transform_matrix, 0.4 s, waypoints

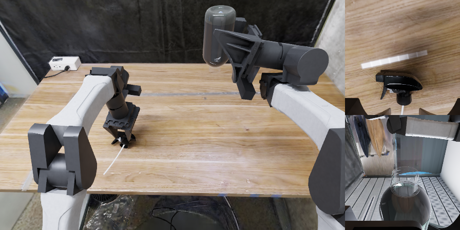R 445 -65 458, 2 99 15, -100 1 2, 56. L 467 208 64, 15 -4 -99, -22 -98 0, 47. Camera 34 21 635, 69 1 -73, 1 -100 -1
right matrix: -0.014 -1.000 0.015 0.445 0.155 0.013 0.988 -0.065 -0.988 0.016 0.154 0.458; gripper: 0.056
left matrix: 0.964 -0.219 0.149 0.467 -0.216 -0.976 -0.036 0.208 0.154 0.003 -0.988 0.064; gripper: 0.047

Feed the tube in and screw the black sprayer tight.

right matrix: -0.008 -1.000 0.020 0.446 0.163 0.019 0.986 -0.066 -0.987 0.011 0.163 0.462; gripper: 0.015
left matrix: 0.968 -0.210 0.134 0.465 -0.210 -0.978 -0.014 0.210 0.134 -0.015 -0.991 0.038
